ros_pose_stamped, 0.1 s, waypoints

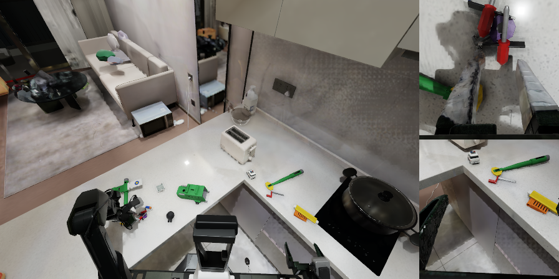R 132 -329 216, 98 2 -18, 2 -100 -1, 101. L 278 400 38, 28 -22 -93, -72 -69 -6, 35. Camera -50 2 966, 70 3 -72, 4 -100 0
right_pose: {position: {x: 0.1320, y: -0.3286, z: 0.2155}, orientation: {x: -0.768, y: -0.004, z: -0.640, w: 0.008}}
right_gripper: {position: 0.1010}
left_pose: {position: {x: 0.2783, y: 0.4001, z: 0.0378}, orientation: {x: 0.902, y: -0.392, z: 0.175, w: 0.045}}
left_gripper: {position: 0.0345}

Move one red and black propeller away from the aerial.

left_pose: {position: {x: 0.2806, y: 0.3922, z: 0.0178}, orientation: {x: 0.901, y: -0.395, z: 0.171, w: 0.047}}
left_gripper: {position: 0.0339}
